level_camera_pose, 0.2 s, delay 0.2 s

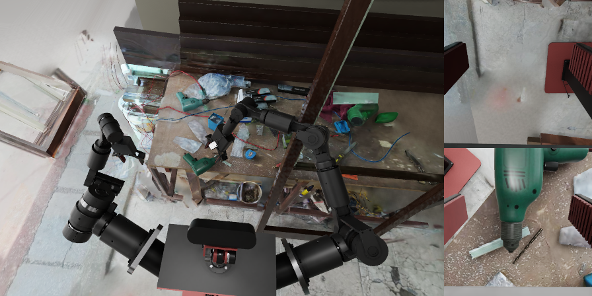R -33 1134 586, -32 95 -4, -56 -15 81, 86. L -421 1123 537, 0 100 -1, 99 0 -11, 85. Camera 1255, 2 87 49, 100 -2 0
R492783396468595496444485581086 L395781384500600499599500489085

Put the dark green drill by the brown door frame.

R486797394469595497446485583086
